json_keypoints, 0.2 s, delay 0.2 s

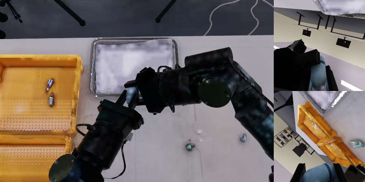R 383 -1 243, 14 79 -60, -69 -36 -63, 47. L 365 9 256, 87 -46 -17, 42 88 -25, 23. Camera 131 -6 860, 39 -1 -92, -1 -100 0
{"right": {"points": [366.2, -95.3, 315.3, 405.7, 11.3, 264.3, 359.8, -12.9, 222.0]}, "left": {"points": [260.3, 64.8, 276.1, 373.7, 28.1, 250.6, 356.0, -9.3, 261.2]}}

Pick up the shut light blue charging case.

{"right": {"points": [366.5, -95.4, 315.5, 406.4, 11.5, 264.9, 359.6, -13.2, 221.8]}, "left": {"points": [260.5, 64.5, 276.1, 369.2, 17.9, 253.6, 360.9, 0.4, 258.6]}}
